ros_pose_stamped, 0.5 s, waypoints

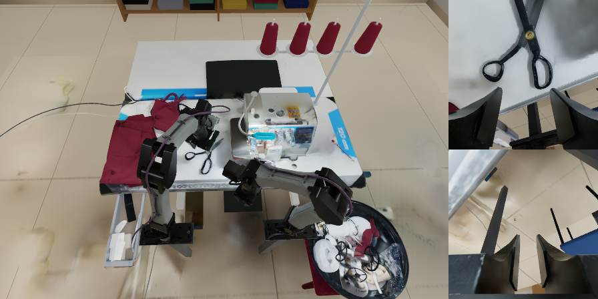R 109 -62 56, 8 -8 -99, -64 -77 1, 24. L 344 109 92, 18 -15 -97, -51 -86 4, 67. Camera -179 42 971, 51 -3 -86, -4 -100 2
right_pose: {position: {x: 0.1090, y: -0.0618, z: 0.0561}, orientation: {x: 0.939, y: -0.341, z: 0.049, w: 0.023}}
right_gripper: {position: 0.0236}
left_pose: {position: {x: 0.3439, y: 0.1087, z: 0.0919}, orientation: {x: 0.959, y: -0.259, z: 0.105, w: 0.049}}
left_gripper: {position: 0.0674}

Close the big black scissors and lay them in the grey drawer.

right_pose: {position: {x: 0.1088, y: -0.0620, z: 0.0559}, orientation: {x: 0.939, y: -0.341, z: 0.048, w: 0.023}}
right_gripper: {position: 0.0240}
left_pose: {position: {x: 0.3664, y: 0.0915, z: 0.0811}, orientation: {x: 0.957, y: -0.263, z: 0.117, w: 0.033}}
left_gripper: {position: 0.0699}
